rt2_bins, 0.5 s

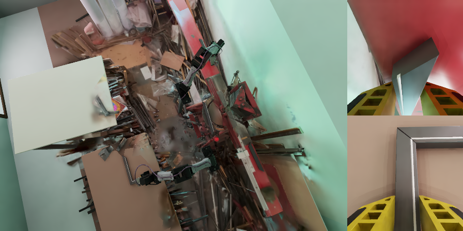R -598 -264 -59, -65 1 -76, 2 100 0, 27. L 351 554 19, 5 34 -94, -100 -2 -7, 27. Camera -248 -97 1397, 7 17 -98, 93 -36 0

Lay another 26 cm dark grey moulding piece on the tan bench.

0 128 128 128 128 127 128 75 128 127 137 129 127 128 255
